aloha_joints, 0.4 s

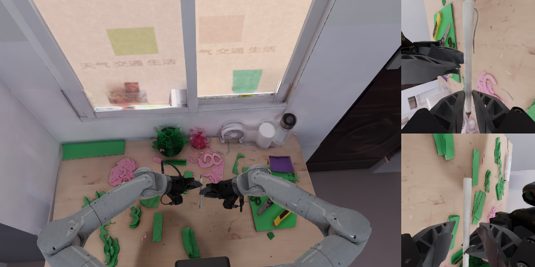R joints -18 -29 -3 -109 -27 -37 17, 372 -30 130, 4 79 -61, 3 61 79, 35. L joints 17 -37 4 -103 32 -30 -17, 411 -12 125, 13 -79 -60, 3 61 -79, 9. Camera 20 5 1246, 50 -3 -87, -6 -100 0
[0.303, -0.654, 0.065, -1.789, 0.554, -0.527, -0.295, 0.11, -0.320, -0.504, -0.055, -1.900, -0.470, -0.640, 0.291, 0.44]

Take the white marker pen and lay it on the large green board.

[0.304, -0.654, 0.065, -1.788, 0.555, -0.526, -0.294, 0.00, -0.352, -0.529, -0.035, -1.889, -0.481, -0.625, 0.295, 0.46]
